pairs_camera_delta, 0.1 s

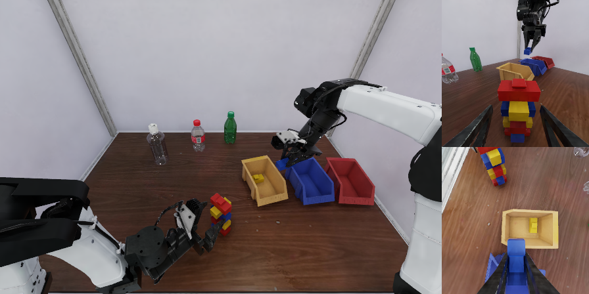R 207 46 584, -44 75 49, -32 -64 70, 25. L -22 183 508, 71 -42 57, 71 45 -55, 71. Camera 575, 0 -77 -63

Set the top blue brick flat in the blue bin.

R: position x=+45 y=+2 z=+34 rotation rx=+1.0 ry=+5.4 rz=-0.3 grip=-25 | L: position x=+0 y=+1 z=-1 rotation rx=+0.1 ry=+0.3 rz=+0.2 grip=+1
